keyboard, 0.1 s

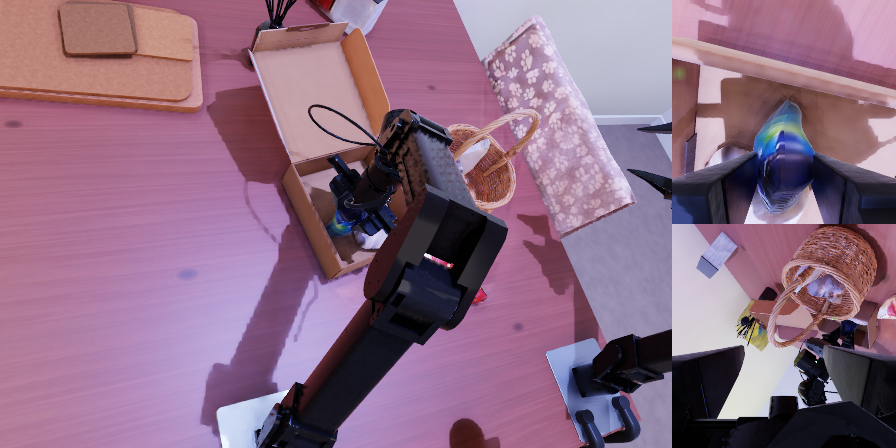R 731 470 482, -81 49 32, -1 54 -84, 67. L 291 704 383, 0 100 -1, -65 1 76, 35. Camera 743, 32 84 44, 93 -36 0

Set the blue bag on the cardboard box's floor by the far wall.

R> x1 L> r2 s1 x35
